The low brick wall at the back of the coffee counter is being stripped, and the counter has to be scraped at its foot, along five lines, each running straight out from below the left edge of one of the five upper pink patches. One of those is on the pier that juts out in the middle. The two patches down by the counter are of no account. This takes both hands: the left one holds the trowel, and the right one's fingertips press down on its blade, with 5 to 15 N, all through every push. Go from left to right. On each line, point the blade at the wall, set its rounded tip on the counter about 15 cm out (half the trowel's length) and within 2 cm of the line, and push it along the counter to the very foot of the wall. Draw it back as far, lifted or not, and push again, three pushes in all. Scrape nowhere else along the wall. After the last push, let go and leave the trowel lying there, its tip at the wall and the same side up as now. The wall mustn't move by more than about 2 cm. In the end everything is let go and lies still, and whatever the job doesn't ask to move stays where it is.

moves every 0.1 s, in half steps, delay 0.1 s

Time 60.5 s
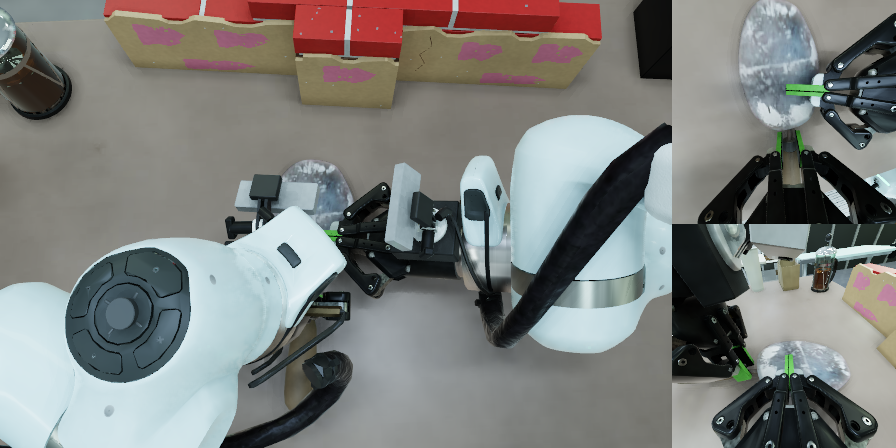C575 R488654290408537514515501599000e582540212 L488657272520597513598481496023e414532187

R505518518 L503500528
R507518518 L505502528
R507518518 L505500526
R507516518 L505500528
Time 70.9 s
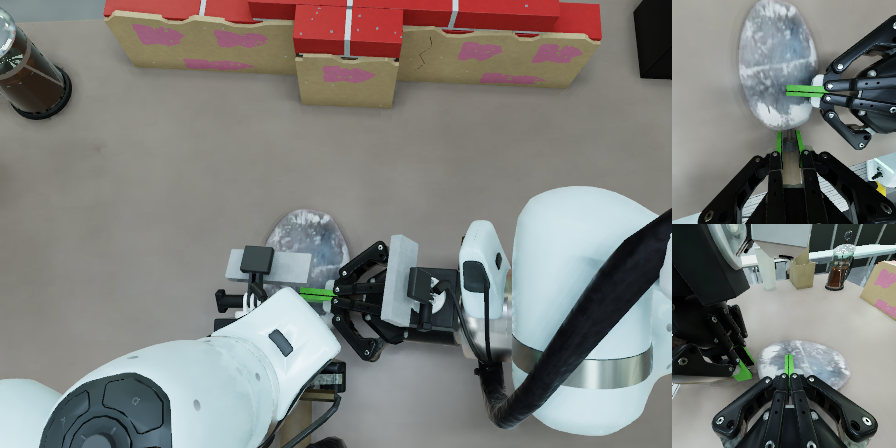C575 R487654274408537514515501599000e585536205 L487657255519597513598481496023e411531173

R507516520 L505500526
R507516518 L505500526
R507516518 L505500526
R507516518 L505500528
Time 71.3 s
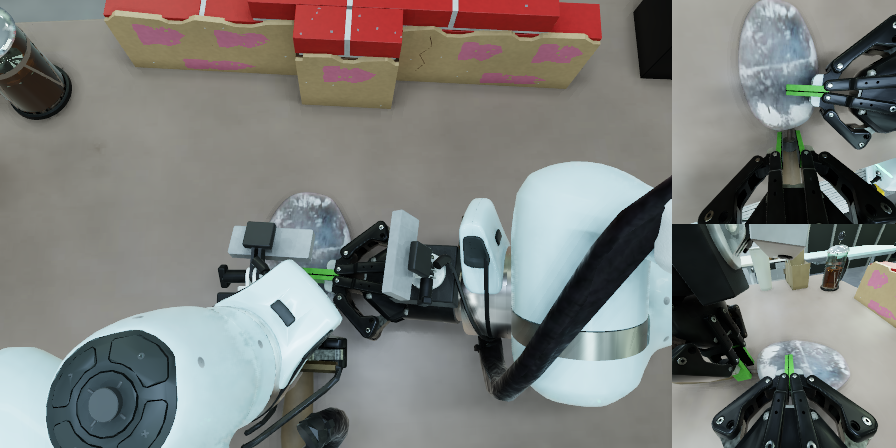C575 R488654279408537514515501599000e584537208 L487657261519597513598481496023e412531177

R507516520 L505500528
R507516518 L505500528
R507516518 L505500526
R507516518 L505500526
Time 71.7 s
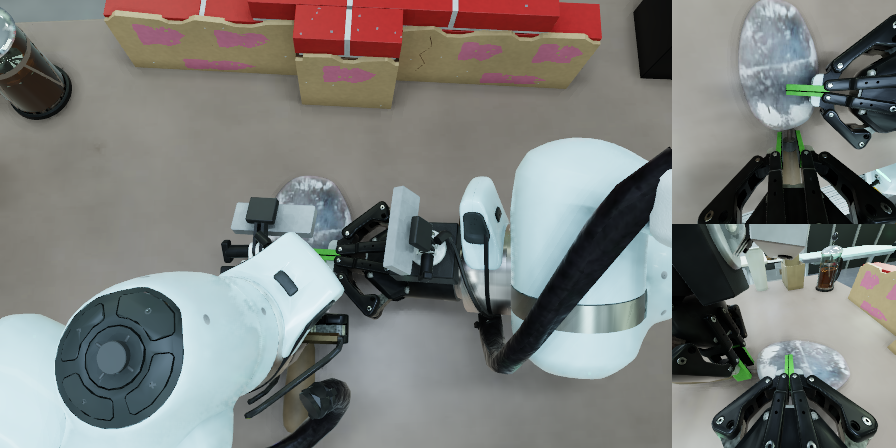C575 R488654285408537514515501599000e583538210 L487657266519597513598481496023e413531182

R507516518 L505500528
R507516518 L505500528
R505516518 L505500528
R505516518 L505500526
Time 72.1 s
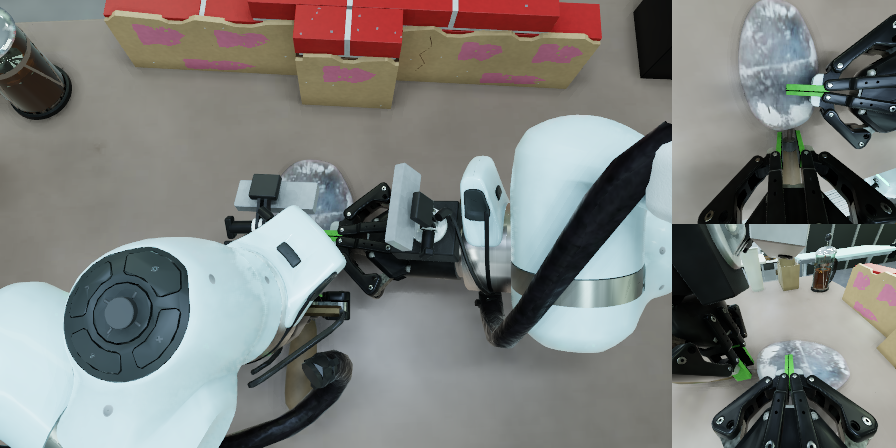C575 R488654290408537514515501599000e583540213 L488657272519597513598481496023e414532186

R505516518 L505500526
R507516518 L505500526
R507516518 L505500528
R507516518 L505502528
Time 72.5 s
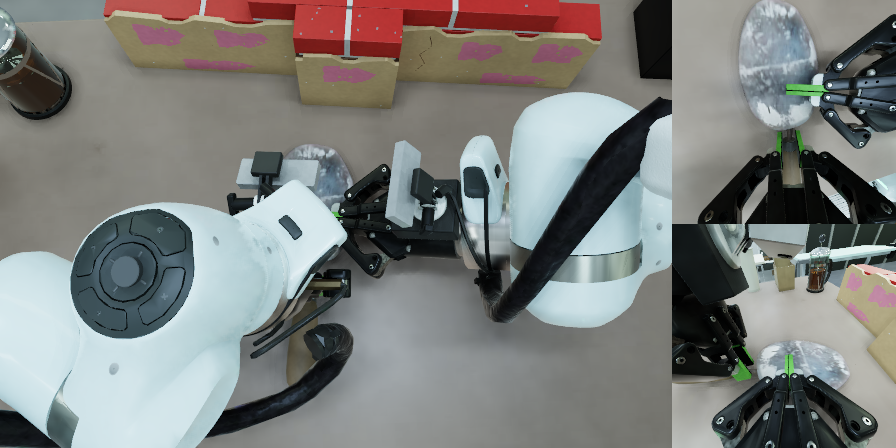C575 R489654296408537514515501599000e582541216 L488657277520597513598481496023e414533191

R505516518 L505502528
R505516518 L505502526
R505516518 L505500526
R505516518 L505500526
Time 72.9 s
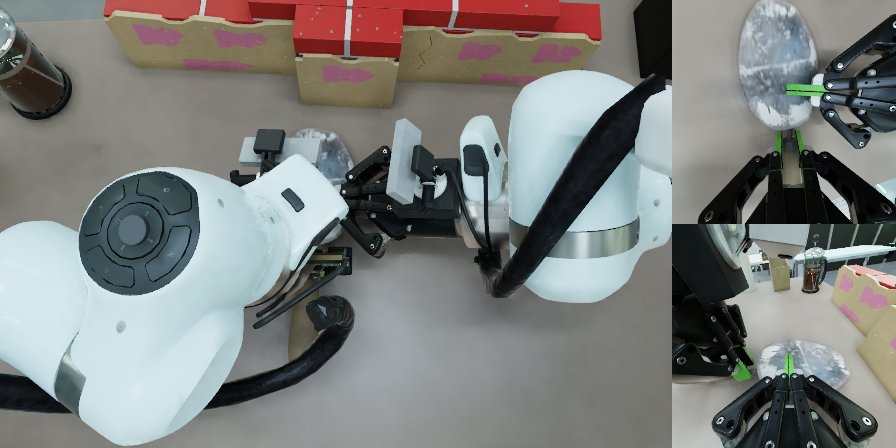C575 R489654301408537514515501599000e581543218 L488657283520597513598481496023e415534195

R505516516 L505500526
R505516512 L503502522
R506516506 L503502516
R506516504 L503502514
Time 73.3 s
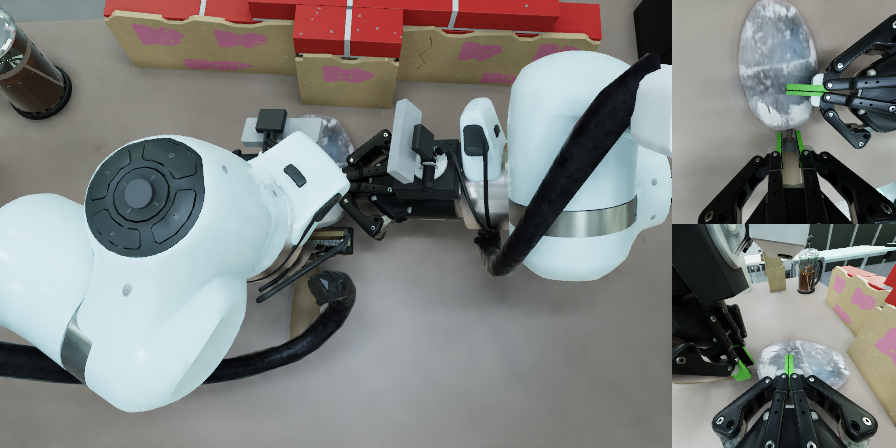C575 R489654306408537514515501599000e580544221 L489657287519597513598481496023e415536198

R506516506 L503502516
R506516506 L503502516
R504516500 L503502512
R504516492 L502502510
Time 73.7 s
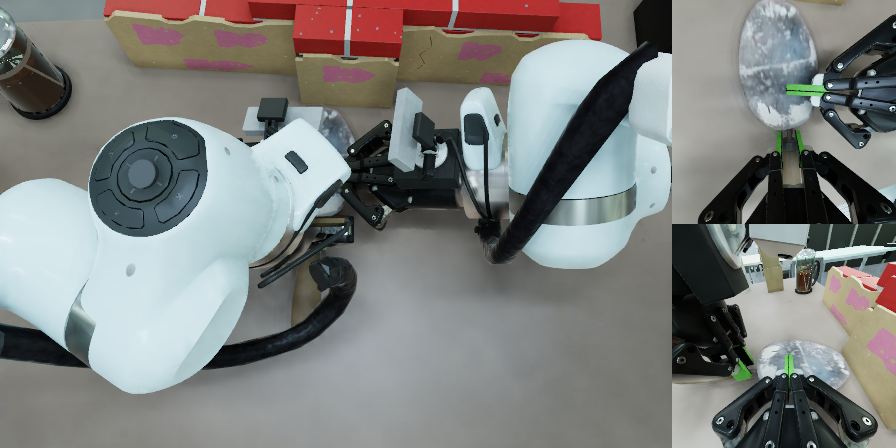C575 R490654308408537514515501599000e580545222 L489657290519597513598481496023e415536200

R504516490 L502502506
R504516490 L502502506
R504516490 L502502506
R504516490 L502502506
R502516490 L502502506
R504516490 L502502506
R504516490 L502502506
R504516490 L502502506
R505504482 L502496494
R507494474 L501492482
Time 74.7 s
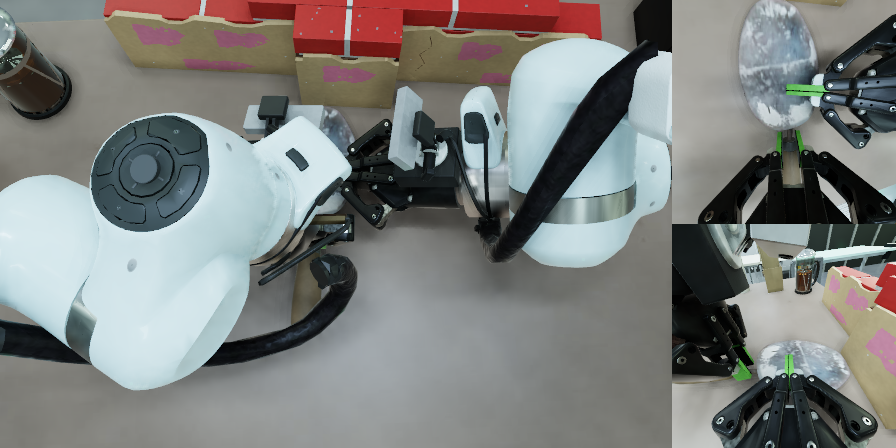C575 R490654308408537514515501599000e580545221 L489657290519597512598481496023e415536199

R508480450 L498486454
R509468438 L495484432
R509468442 L495490430
R507476444 L497496432
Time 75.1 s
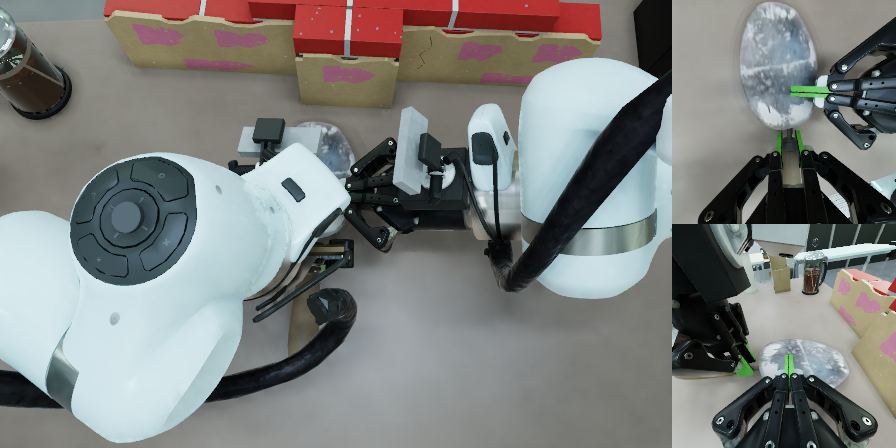C575 R491649299408538513514501599000e583540215 L489653281519597513598481496023e414533191

R505490436 L497500432
R503492426 L496498424
R504490456 L496500452
R518492461 L510502458
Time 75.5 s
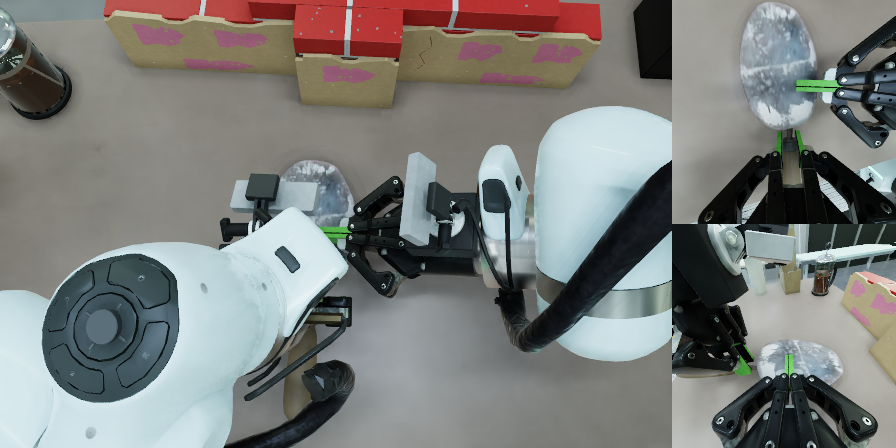C575 R491646287408538513514502599000e587536206 L488651268519597513598481496023e412531180

R532498451 L526504453
R539496434 L533500433
R552490454 L544498454
R563494479 L557502481
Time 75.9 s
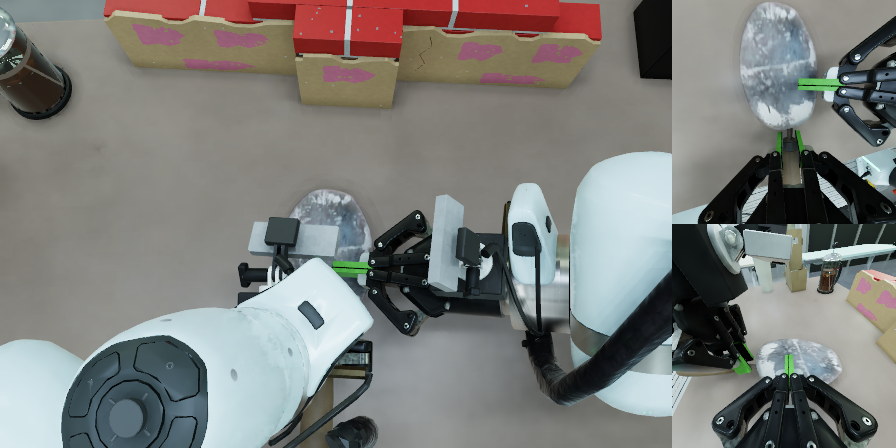C575 R497645278409538513515502599000e592533199 L493650258520597513598481495023e412531175

R575498487 L572508493
R572498491 L572508499
R568498497 L568506505
R568498505 L568506511
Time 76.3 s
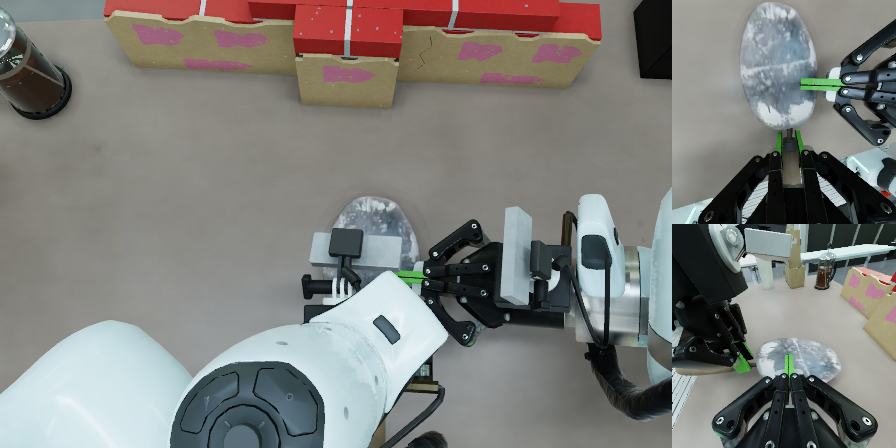C575 R512645276409538514515501599000e598531194 L507650257520597513598480495023e416532181

R542500500 L542508506
R540502498 L542512504
R544508498 L550514502
R558506503 L564514505
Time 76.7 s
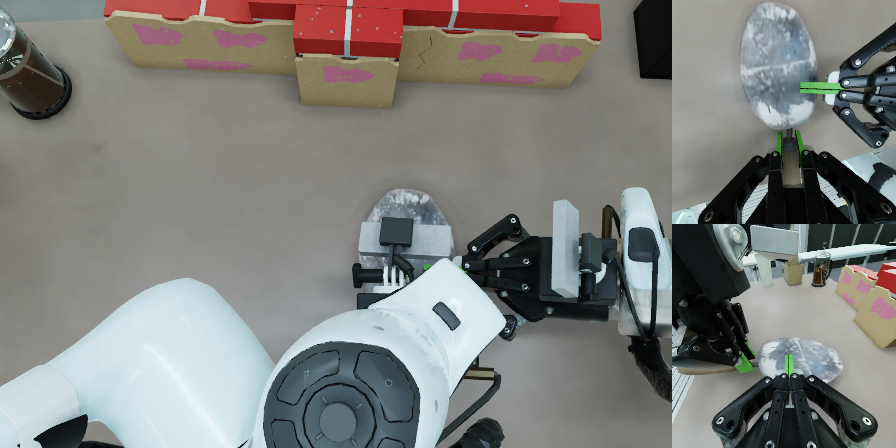C575 R522646278409539513515501599000e601531193 L518650259520597513598480496023e419534190

R542502498 L544514506
R514516493 L518518503
R498526492 L510524496
R496532494 L508530496
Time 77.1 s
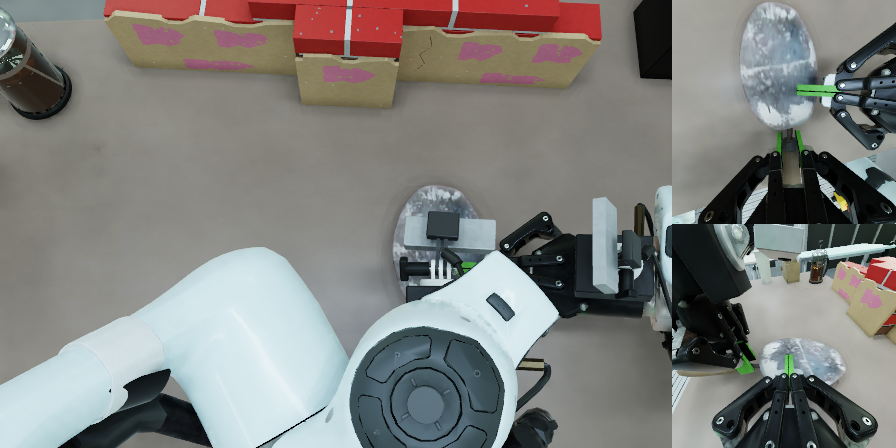C575 R529648278409538513515501599000e603531194 L526652260520597513598481496023e423537197

R496522498 L508524500
R498514498 L506518498
R498512496 L506514496
R498514494 L506512496
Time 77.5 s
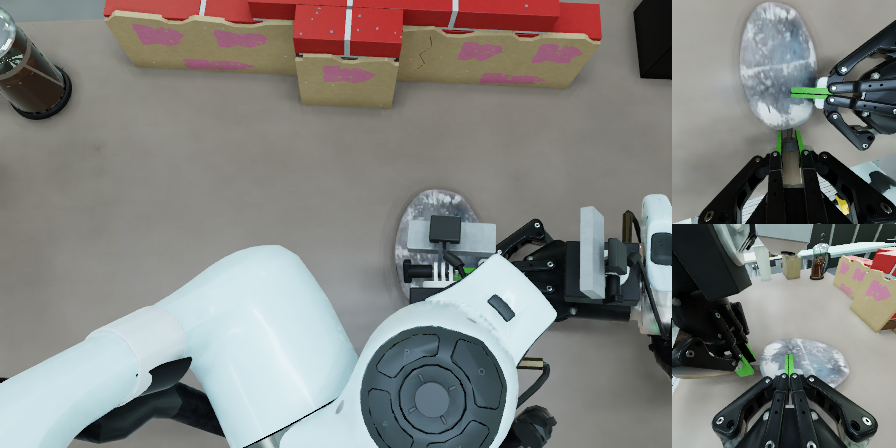C575 R528652278409538513515501599000e601532198 L527656260520597513598481496023e424538199

R498516496 L504510498
R498518496 L502508498
R498522494 L504508498
R500520492 L504506498
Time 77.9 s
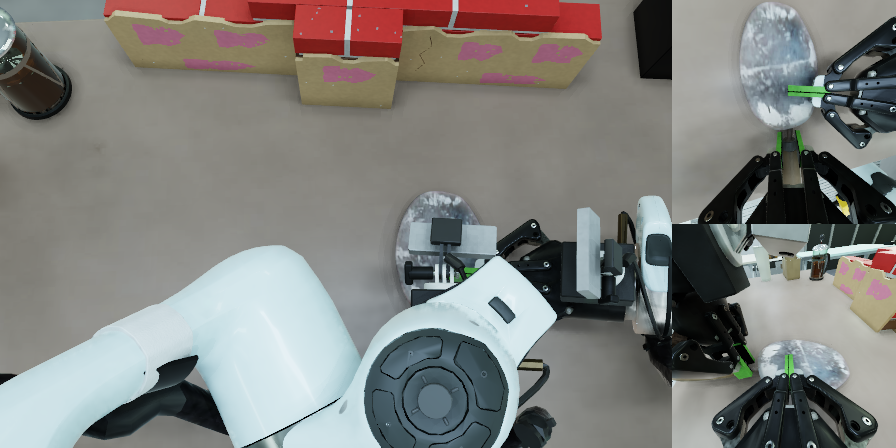C575 R528653278408537514515501599000e600532200 L527657260519597513598481496023e424539200

R502518490 L504504498
R502516490 L504502498
R502516490 L504502498
R502516490 L504502498
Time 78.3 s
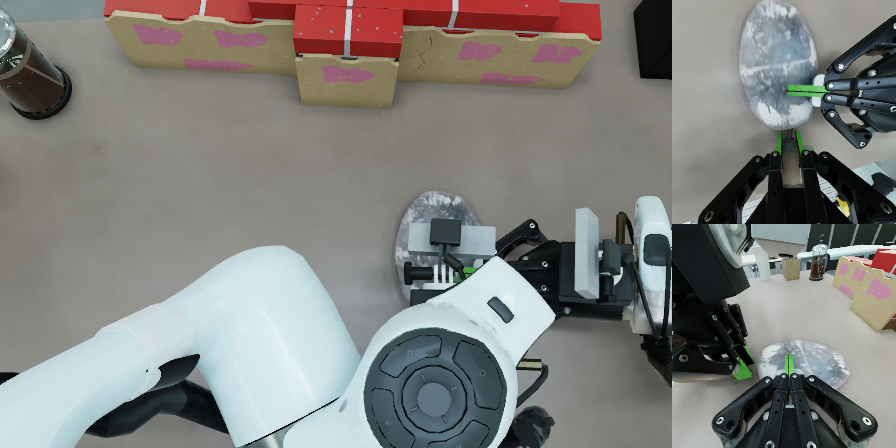C575 R528654279408537514515501599000e599532201 L527657260519597513598481496023e425539200

R502516490 L504502498
R502516490
R502516490
R502514490
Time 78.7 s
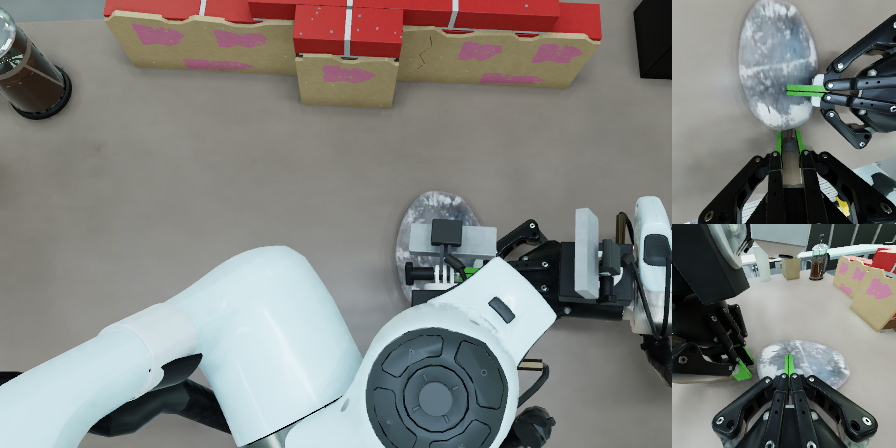C575 R528654279408537514515501599000e599532201 L527657260519597512598481496023e425539201

R502514490
R502516494 L502500502
R502516498 L500500506
R504516506 L501500516
R503516512 L499498524
R505514516 L499498528
R505514516 L499498530
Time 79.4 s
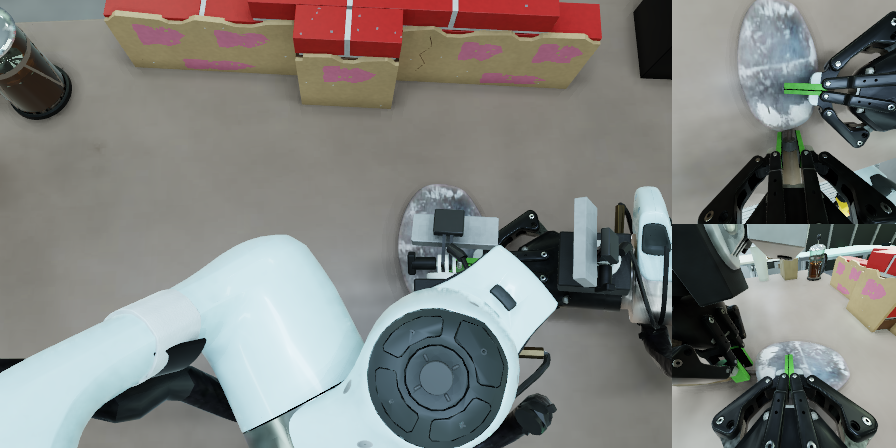C575 R528654282408537514515501599000e599533203 L528658263520597512598481495023e425540202

R505514516 L499498530
R505516516 L499498530
R503516516 L497498530
R503514516 L497498530
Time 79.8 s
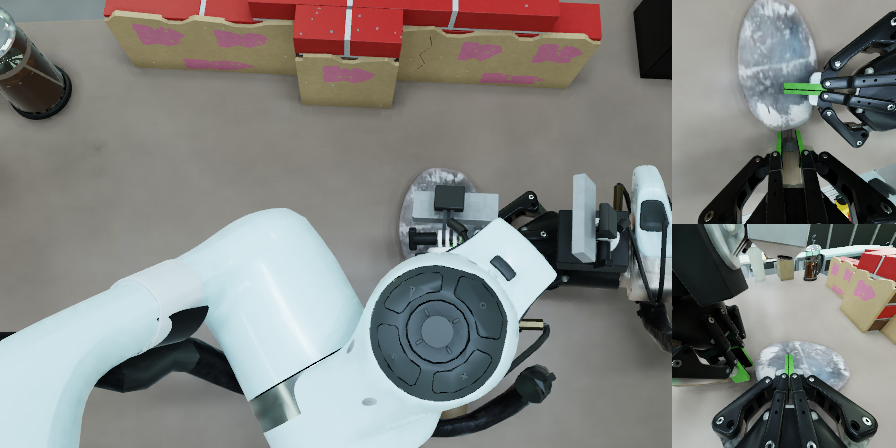C575 R528654287408537514515501599000e598534206 L528658268520597512598480495023e426542205

R505514516 L497498530
R505514516 L499498530
R505516516 L497500530
R503516516 L497500530
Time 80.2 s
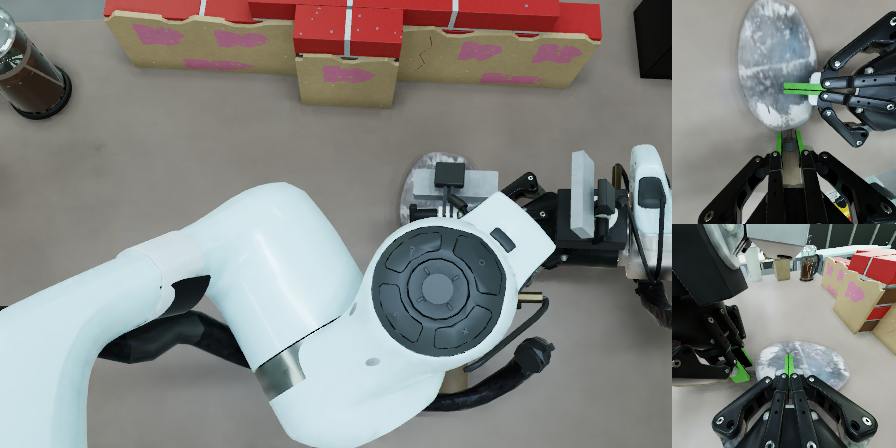C575 R529654293408537514515501599000e597535210 L529657274520597512598480495023e427543208

R503516516 L497498530
R505514516 L497498530
R505514516 L497498530
R505514514 L497498530
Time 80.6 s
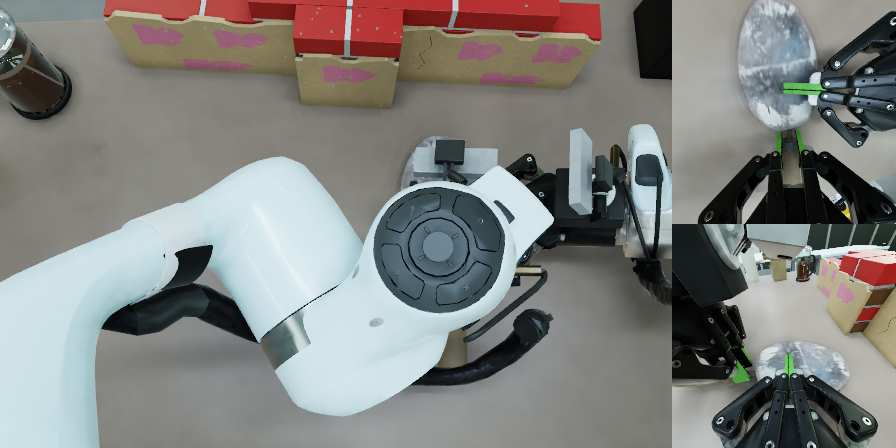C575 R529654298408537514515501599000e596537213 L529658279520597512598480495023e428545211

R503514516 L497498530
R503516516 L497498530
R503516516 L497500530
R505516516 L497500530
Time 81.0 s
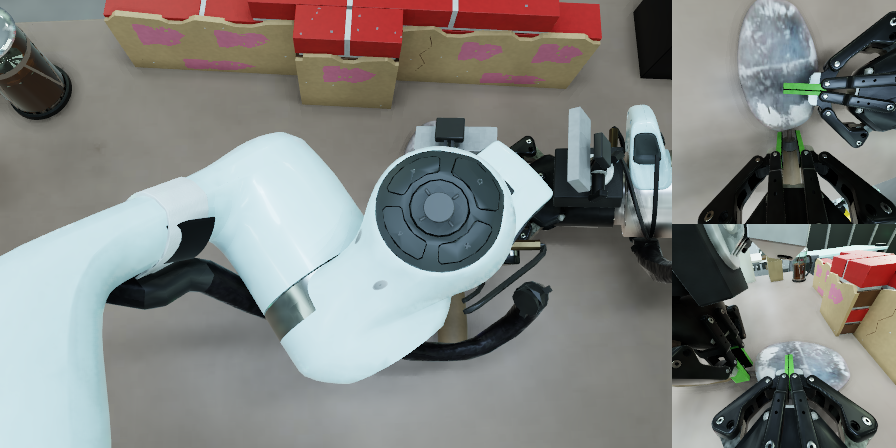C575 R529654304408537514515501599000e595538216 L529658285520597512598480495023e428547214

R505514516 L497498530
R505514516 L497498530
R503514516 L497498530
R503514516 L497498530
